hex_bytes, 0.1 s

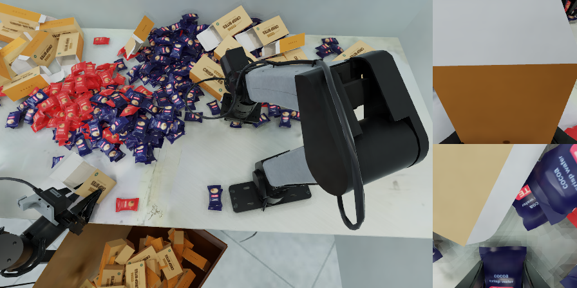R 56 581 372, -4 95 30, 99 9 -14, 28. L -311 551 147, 51 22 83, 85 1 -53, 40. Camera 599, -1 90 44, 100 1 0

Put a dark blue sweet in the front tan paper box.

800800800800800800CAE8008008008008008009BC
